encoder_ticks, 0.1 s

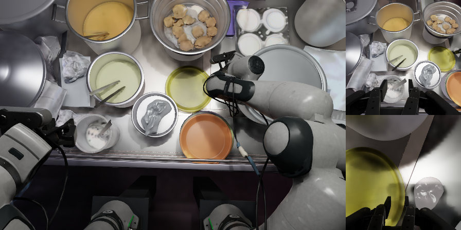R joints -21 60 19 -104 0 168 -32, 630 -191 63, 14 26 -95, 35 -91 -20, 30. L joints 14 -65 -2 -163 -9 126 17, 345 274 593, 48 2 -88, -2 -100 -3, 44. Camera 307 -11 1113, 13 2 -99, 3 -100 -1
1812,2736,2264,862,2048,3956,1685,30,2212,1312,2021,192,1945,3483,2244,44

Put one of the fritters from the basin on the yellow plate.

1843,2641,2256,792,2050,3965,1733,61,2212,1312,2021,192,1945,3483,2244,44
